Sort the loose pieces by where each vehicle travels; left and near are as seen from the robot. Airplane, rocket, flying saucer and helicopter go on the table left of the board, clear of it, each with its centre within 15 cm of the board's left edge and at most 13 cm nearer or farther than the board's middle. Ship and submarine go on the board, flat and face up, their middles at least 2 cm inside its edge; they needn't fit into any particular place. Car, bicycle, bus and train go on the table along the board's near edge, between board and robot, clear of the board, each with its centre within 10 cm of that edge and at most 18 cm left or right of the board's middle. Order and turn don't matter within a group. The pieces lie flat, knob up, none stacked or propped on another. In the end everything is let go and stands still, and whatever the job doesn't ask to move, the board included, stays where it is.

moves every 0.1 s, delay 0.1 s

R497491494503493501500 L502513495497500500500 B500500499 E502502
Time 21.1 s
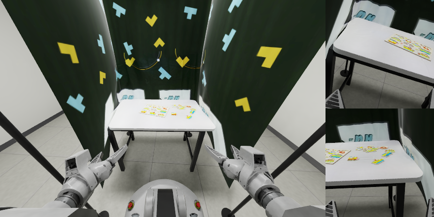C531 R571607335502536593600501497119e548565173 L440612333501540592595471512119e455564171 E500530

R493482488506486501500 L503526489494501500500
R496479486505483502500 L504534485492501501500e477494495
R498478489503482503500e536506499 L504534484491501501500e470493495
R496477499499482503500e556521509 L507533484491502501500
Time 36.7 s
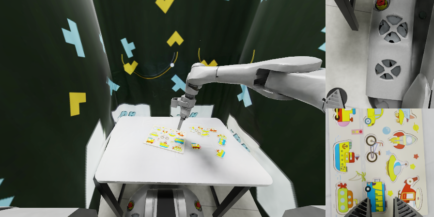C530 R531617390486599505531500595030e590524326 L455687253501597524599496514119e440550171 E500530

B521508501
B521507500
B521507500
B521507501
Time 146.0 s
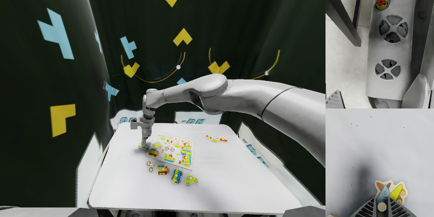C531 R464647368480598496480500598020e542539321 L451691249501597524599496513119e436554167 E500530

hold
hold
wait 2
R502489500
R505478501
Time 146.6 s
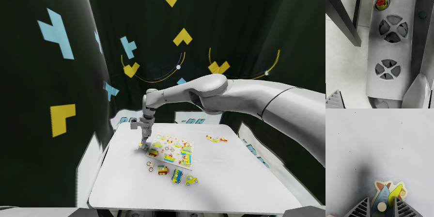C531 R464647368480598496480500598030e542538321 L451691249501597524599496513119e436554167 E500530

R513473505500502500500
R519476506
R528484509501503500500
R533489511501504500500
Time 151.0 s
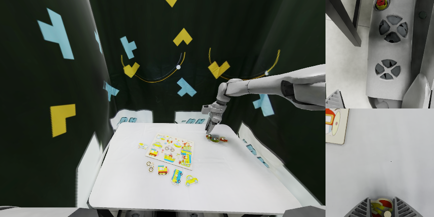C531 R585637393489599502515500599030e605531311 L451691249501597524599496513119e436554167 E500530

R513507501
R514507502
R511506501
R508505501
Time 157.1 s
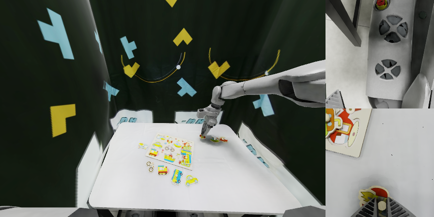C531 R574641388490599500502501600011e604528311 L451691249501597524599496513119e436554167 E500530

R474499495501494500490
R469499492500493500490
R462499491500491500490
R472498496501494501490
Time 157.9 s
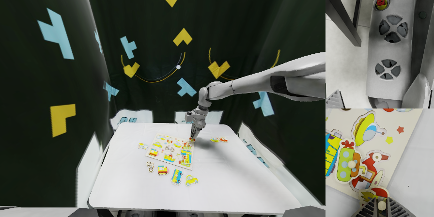C531 R552641381490599497484501599011e599525315 L451691249501597524599496513119e436554167 E500530

R471498495501494500490
R466498493501493500490
R459497491501491501490e487505507
R471498495501494501490e491506505
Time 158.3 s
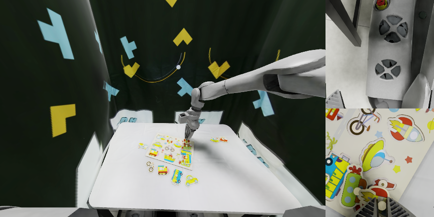C531 R540640378490600498474500597011e595524317 L451691249501597524599496513119e436554167 E500530

R473503489499494500490
R467501489499492500490
R459499487500491501490
R472500491500494501490
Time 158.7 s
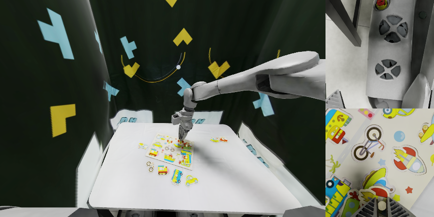C531 R529640375491600497466500594011e590525319 L451691249501597524599496513119e436554167 E500530

R471500492500494501490
R465500491500493501490
R460500489500491501490
R472500492500494500490
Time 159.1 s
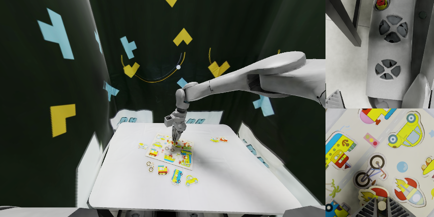C531 R518640371491599496457500590011e585525322 L451691249501597524599496513119e436554167 E500530

R471499491500494500490
R465499490500492501490
R460500488500491501490e477509505
R471500490499494501490
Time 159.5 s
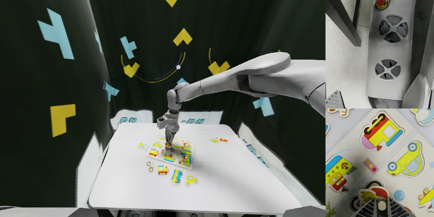C531 R507640368491600495449500586011e577526324 L451691249501597524599496513119e436554167 E500530

R473501489499494500490
R467500490500493500490
R459499487500491501490
R470500490499493501490
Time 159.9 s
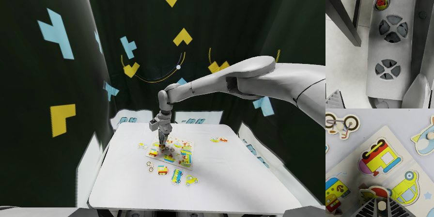C531 R496640365492600495442500581011e569528325 L451691249501597524599496513119e436554167 E500530

R470500490499493501490
R464499488500492501490
R459499485500491501490
R471500489499493501490
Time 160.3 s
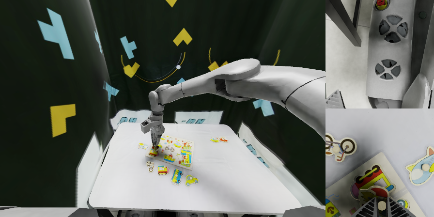C531 R484640361493600494435500576011e560530325 L451691249501597524599496513119e436554167 E500530

R470500489499493501490
R464500488500492501490
R460500485500491501490
R471500488499494501490
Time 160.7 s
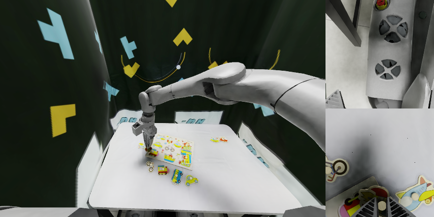C531 R473640358494600493428500569011e550533324 L451691249501597524599496513119e436554167 E500530

R475503490499495501490
R477506491499495501490e479505494
R477506490499495501490e481505494
R483507494500497501490
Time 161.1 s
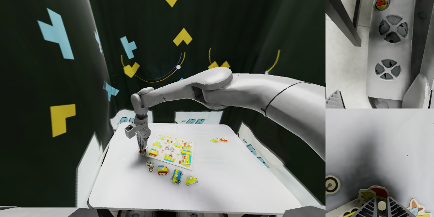C531 R465641355494600492424501564011e542535322 L451691249501597524599496513119e436554167 E500530

R489509494
R493510495
R494508496
R495506497
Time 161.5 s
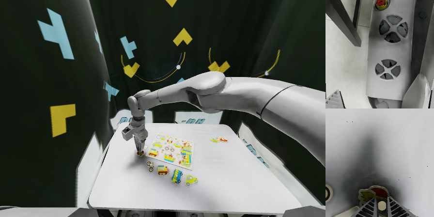C531 R462644354494600492423500564011e538538320 L451691249501597524599496513119e436554167 E500530

R496506498
R496506498
R496506498
R497507498
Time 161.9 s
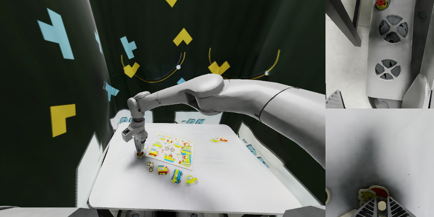C531 R461646354494600492423501564011e538539320 L451691249501597524599496513119e436554167 E500530

R497505498
R497503498
R497501498
R497501498
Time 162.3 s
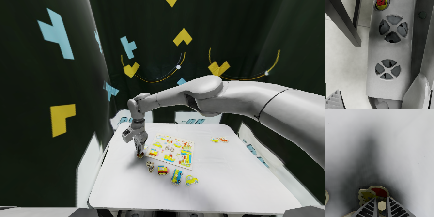C531 R461647354494600492423501564011e537540319 L451691249501597524599496513119e436554167 E500530

R497501498
R498501499
R498500499
hold
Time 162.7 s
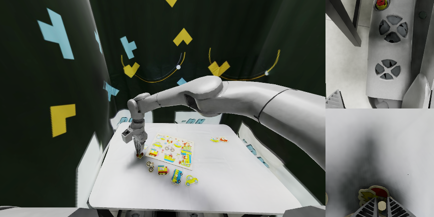C531 R461647353494599492422500563011e537540319 L451691249501597524599496513119e436554167 E500530

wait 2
R500500500500500500520
R500500500500500500520
R500500500500500500518
hold
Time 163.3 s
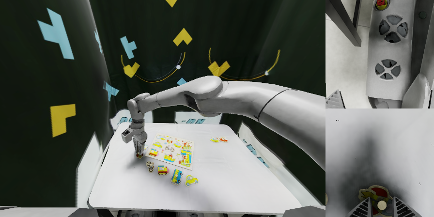C531 R461647353494599492422500563028e537540319 L451691249501597524599496513119e436554167 E500530

hold
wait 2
R502488501
R505477501
R512473503501502499500
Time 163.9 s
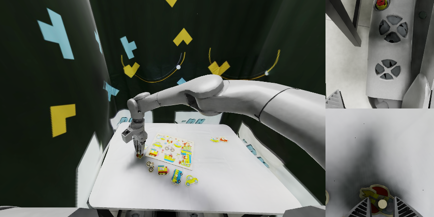C531 R461645353494599492422500562030e539538320 L451691249501597524599496513119e436554167 E500530

R519475505502502498500
R527482508502502499500
R533488510502502499500
R538493510502503498500
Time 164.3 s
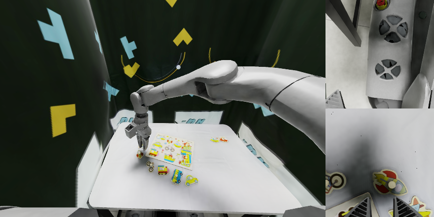C531 R469638355496600494422500563030e546530323 L451691249501597524599496513119e436554167 E500530

R526495507502502498500
R526496507501502498500
R532498507502502498500
R538498510503503498500
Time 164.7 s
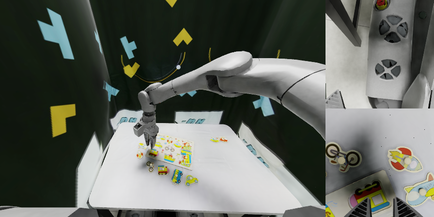C531 R481637358498600497424501564030e554525325 L451691249501597524599496513119e436554167 E500530

R527498508502502499500
R527498509502502498500
R533499509502502498500e519486499
R538498510503502498500
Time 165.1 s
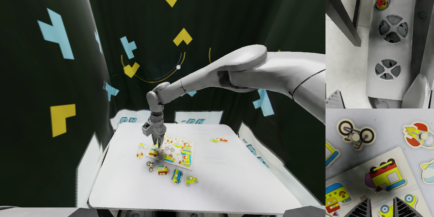C531 R493637360501600499425501566030e563521325 L451691249501597524599496513119e436554167 E500530

R524496506
R524496506501501499500
R532498508502501498500
R537498509502502498500
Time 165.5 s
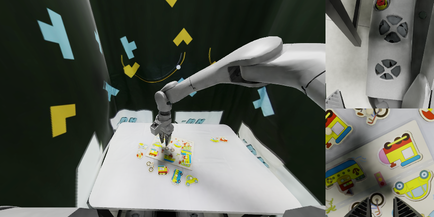C531 R504637363503600502426501567030e570517324 L451691249501597524599496513119e436554167 E500530

R524498506
R524498506502501498500
R531498507503501498500
R537498509503501498500
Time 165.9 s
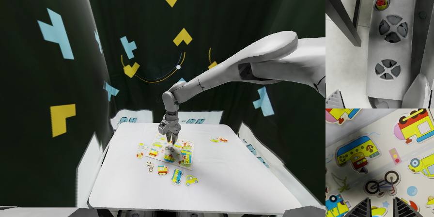C531 R516637366505600504427501568030e576514323 L451691249501597524599496513119e436554167 E500530

R526497508e518499495
R525497506501501499500e518501495
R530499504501502498500
R537500505502502498500
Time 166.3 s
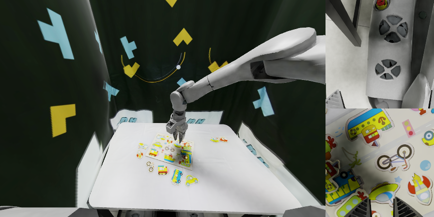C531 R528637369508599507428501569030e584513321 L451691249501597524599496513119e436554167 E500530

R525498505
R524497506502501499500
R531498507502501498500
R536498508502502498500
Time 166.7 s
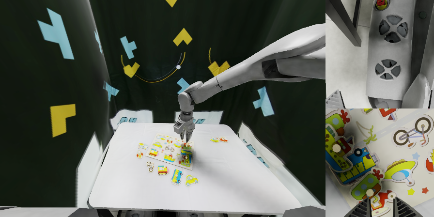C531 R540637371511599510429501571030e590512318 L451691249501597524599496513119e436554167 E500530

R523498506e515502493
R523498506502501499500e515503493
R529500504501501498500
R537500505501502498500
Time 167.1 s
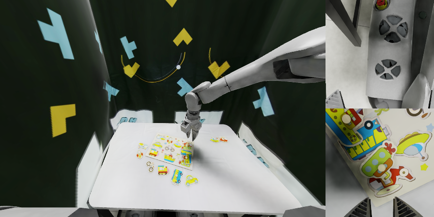C531 R551637375513598512430500572030e596511315 L451691249501597524599496513119e436554167 E500530

R525498505
R525497507502501499500
R531498508503501498500
R536498508503502498500
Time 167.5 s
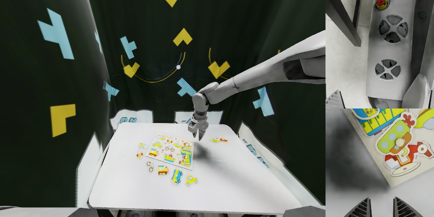C531 R563637377516598514431501573030e601511312 L451691249501597524599496513119e436554167 E500530

R522498505e513504491
R523498506501501499500e513506491
R530500506501502499500
R537500506502502498500
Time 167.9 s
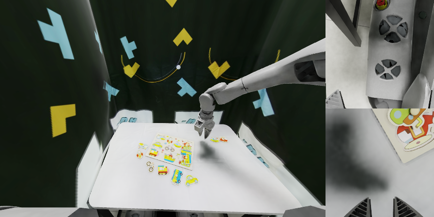C531 R574637380518597516432500574030e606512308 L451691249501597524599496513119e436554167 E500530

R525499505
R524498506502501499500
R529500507502501499500
R530500507502502499500
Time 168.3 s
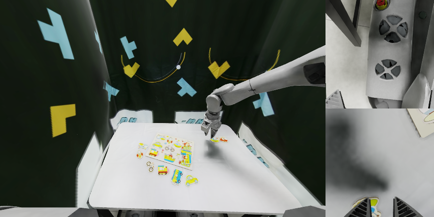C531 R586637382521596518433500574030e610513305 L451691249501597524599496513119e436554167 E500530

R524500506
R514499504501501499500
R511502503
R511504504e504507497
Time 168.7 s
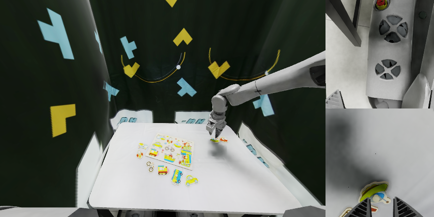C531 R594637384522596519434500575030e612513303 L451691249501597524599496513119e436554167 E500530

R511506502e505508497
R508506500
R506504500
R505503501501501500500
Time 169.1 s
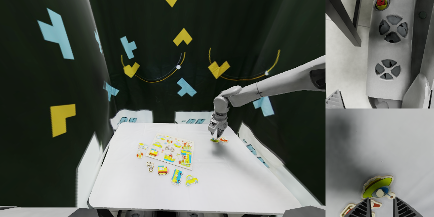C531 R598639385523595520434500576030e613515303 L451691249501597524599496513119e436554167 E500530

R503502501
R503504500
R503505499
R503506500
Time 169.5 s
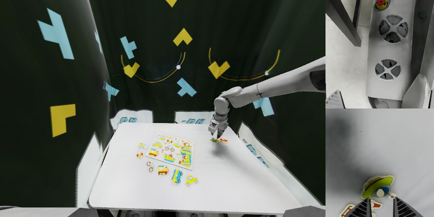C531 R598640385523595520435500576030e614516302 L451691249501597524599496513119e436554167 E500530

R503505500
R503502501
R502500501
hold
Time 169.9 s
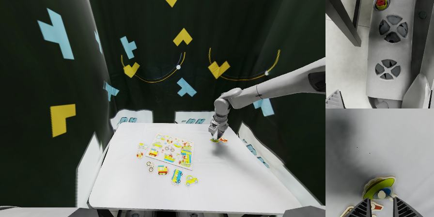C531 R599642385523595520435500576030e614517303 L451691249501597524599496513119e436554167 E500530

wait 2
R501505501
R501508501
R502509501
R502507502
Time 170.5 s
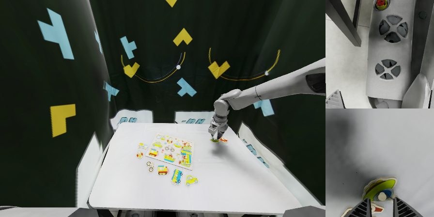C531 R599644385523595520435500576030e613518303 L451691249501597524599496513119e436554167 E500530

R501505502
R500504502
R499504502
R498504502
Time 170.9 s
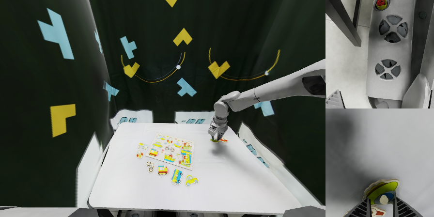C531 R600647385523595520435500576030e613519304 L451691249501597524599496513119e436554167 E500530

R498503502
R498501503
R499499503
R499498503
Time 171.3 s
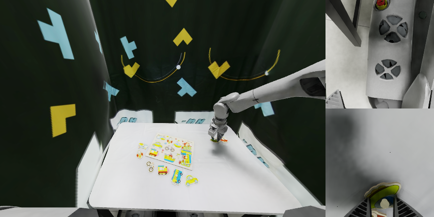C531 R600648385523595520435500576030e613520304 L451691249501597524599496513119e436554167 E500530

R498498503
R498498503
R499499502
hold
hold
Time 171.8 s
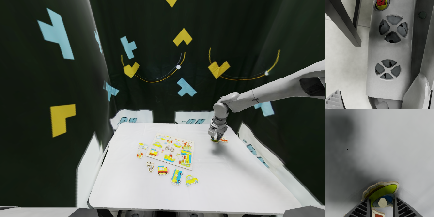C531 R600648386523595520435500576030e613520304 L451691249501597524599496513119e436554167 E500530

R500500501500500500477
R500500500500500500477
R499500499500499500493
hold
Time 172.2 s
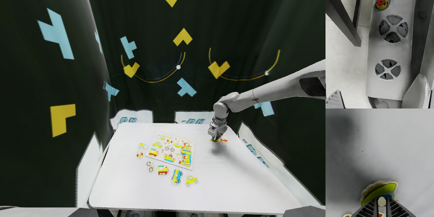C531 R600648386523595520435500576011e612520304 L451691249501597524599496513119e436554167 E500530

hold
hold
R501495499
R501490499
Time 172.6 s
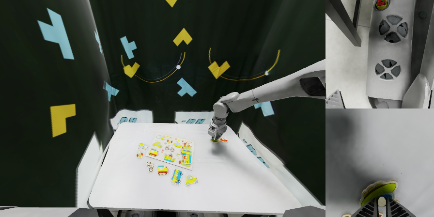C531 R599647386523595521435499576011e613520304 L451691249501597524599496513119e436554167 E500530

R501483499
R501478498
R501485498
R500495498
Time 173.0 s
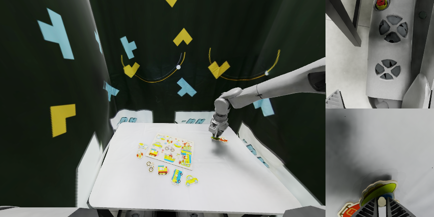C531 R600641387523595521434499576011e614517303 L451691249501597524599496513119e436554167 E500530

R500501496
R500501496
R501501496
R501501496
R500501497
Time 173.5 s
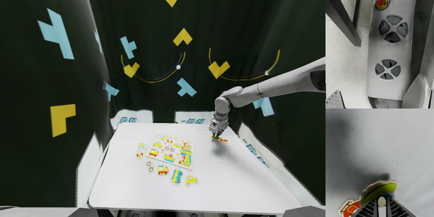C531 R600640386523595521434499575011e614516302 L451691249501597524599496513119e436554167 E500530

hold
hold
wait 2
R485500500500498500500
R470500500500495500500
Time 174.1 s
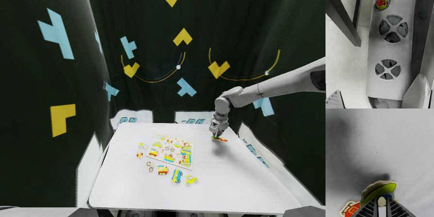C531 R599640386523595520434500575011e613516303 L451691249501597524599496513119e436554167 E500530

R461499503500494500500
R473499502500496500500
R474500502501496500500
R467500502501495500500
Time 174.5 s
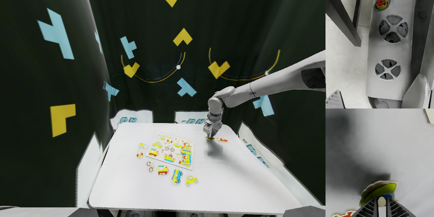C531 R587640385521595521429500571011e610515306 L451691249501597524599496513119e436554167 E500530

R461499503501494500500
R473500502500496500500
R473500502500496500500e491507508
R467500502500495500500e489508510
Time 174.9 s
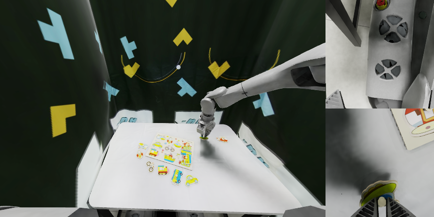C531 R575640385520595523425500566011e606515309 L451691249501597524599496513119e436554167 E500530

R463501502501494499500
R474501502501496499500
R473500503501496500500
R467500503501495500500
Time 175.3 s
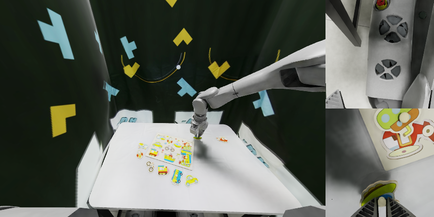C531 R564640385519595524421500561011e601517313 L451691249501597524599496513119e436554167 E500530

R461500502500494500500
R473500501500496500500
R473500502501496500500e489508507
R466500502501495500500e486509508
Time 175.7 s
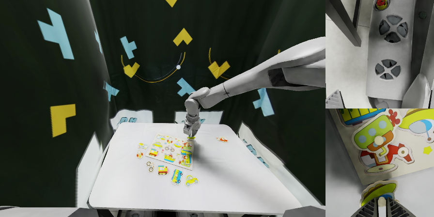C531 R552640386517595525417500555011e595517317 L451691249501597524599496513119e436554167 E500530

R462501501500494500500
R474500503500496500500
R473500502500495500500
R466500501500494500500
